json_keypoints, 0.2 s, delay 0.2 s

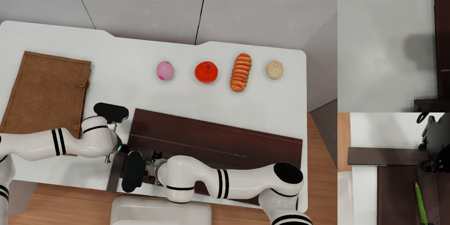R 227 44 79, 15 23 -96, 99 -10 13, 7. L 264 164 22, 0 1 -100, -8 -100 -1, 32. Camera 177 -14 971, 24 3 -97, 11 -99 0
{"right": {"points": [209.2, 16.2, 194.0, 213.6, 45.1, 76.8, 239.9, 42.4, 80.2]}, "left": {"points": [264.8, 163.0, 141.7, 262.3, 137.8, 21.5, 266.5, 189.8, 21.8]}}

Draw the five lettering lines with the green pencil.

{"right": {"points": [207.2, -26.5, 193.3, 215.0, 2.0, 76.5, 234.7, -0.1, 79.1]}, "left": {"points": [264.7, 163.1, 141.9, 263.5, 153.8, 21.9, 265.2, 173.8, 22.0]}}
